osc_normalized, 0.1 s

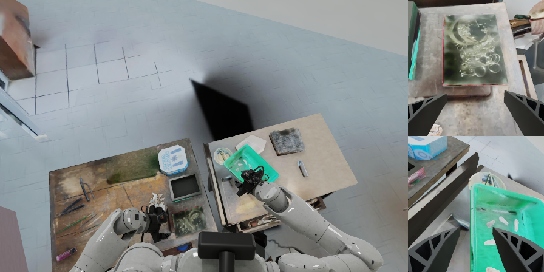R 417 -116 100, 58 40 -71, 71 -68 19, 41. L 197 205 57, 13 -48 -87, -96 -27 0, 79. Camera -2 55 1241, 48 1 -88, 5 -100 2

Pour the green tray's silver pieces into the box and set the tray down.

[0.005, -0.007, -0.036, 0.015, 0.001, 0.000, 0.06, 0.000, 0.000, 0.000, 0.000, 0.000, 0.000, -0.74]
